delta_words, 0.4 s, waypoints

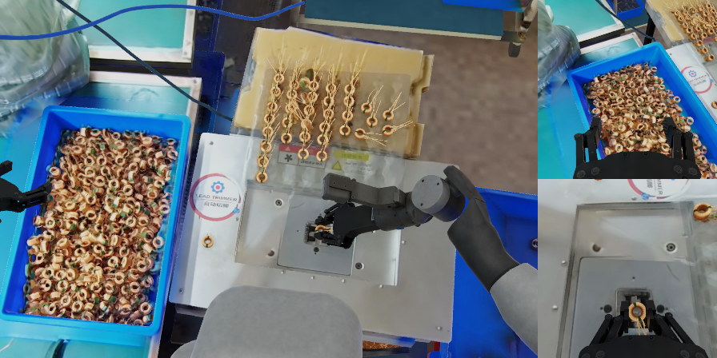R 97 1287 500, -70 70 8, 12 0 99, 20. L -386 1067 502, 41 59 70, 87 -3 -49, 72. Camera 1291, 0 91 42, 100 0 0

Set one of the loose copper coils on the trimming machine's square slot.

R down 2 tipaway 0 close 3
